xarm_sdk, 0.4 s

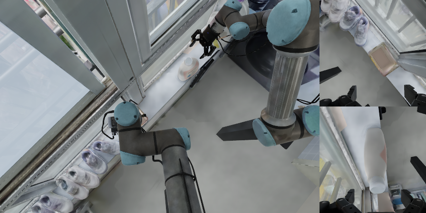R 569 -386 256, 5 60 -79, -98 19 8, 88. L 505 129 429, 1 1 -100, 78 -62 0, 88. Camera 365 119 1364, 12 -13 -98, -72 -69 0
right.set_servo_cartesian([568.9, -386.0, 255.7, 174.3, 37.0, -104.2])
right.set_gripper_position(850)
left.set_servo_cartesian([505.0, 129.2, 429.3, 179.9, -1.1, 51.6])
left.set_gripper_position(850)

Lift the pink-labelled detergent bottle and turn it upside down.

right.set_servo_cartesian([570.4, -381.5, 249.0, 174.3, 37.0, -104.1])
left.set_servo_cartesian([505.0, 129.2, 429.3, 179.9, -1.0, 51.6])
